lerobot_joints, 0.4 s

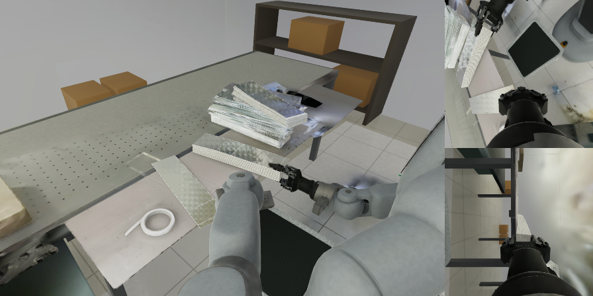R joints -79 68 -6 101 -73 -31 15, 497 -112 22, 100 9 1, -1 0 100, 42. L joints 1 -21 64 -117 11 19 41, 451 177 1, 39 -31 -87, -73 47 -50, 0. Camera 67 611 688, 57 -60 -57, -73 -69 0
{"right_j1.pos": -79.0, "right_j2.pos": 67.8, "right_j3.pos": -6.0, "right_j4.pos": 100.6, "right_j5.pos": -72.9, "right_j6.pos": -31.5, "right_j7.pos": 14.8, "right_grip.pos": 42, "left_j1.pos": 0.5, "left_j2.pos": -20.9, "left_j3.pos": 64.0, "left_j4.pos": -116.6, "left_j5.pos": 11.1, "left_j6.pos": 18.9, "left_j7.pos": 41.1, "left_grip.pos": 0}

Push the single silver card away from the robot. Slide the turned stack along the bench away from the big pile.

{"right_j1.pos": -79.1, "right_j2.pos": 67.8, "right_j3.pos": -6.2, "right_j4.pos": 100.5, "right_j5.pos": -73.2, "right_j6.pos": -31.7, "right_j7.pos": 14.3, "right_grip.pos": 63, "left_j1.pos": 0.4, "left_j2.pos": -20.9, "left_j3.pos": 63.8, "left_j4.pos": -116.6, "left_j5.pos": 10.9, "left_j6.pos": 18.8, "left_j7.pos": 41.2, "left_grip.pos": 0}
